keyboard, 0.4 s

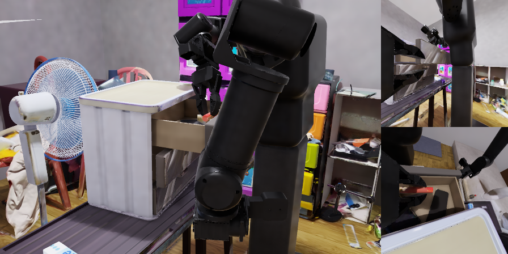R 58 238 940, 6 83 -56, -82 36 45, 21. L 80 324 714, 11 0 99, 0 100 0, 34. Camera 540, 0 29 96, 100 0 0

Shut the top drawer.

R> d1 r2 w5 x21 L> x1
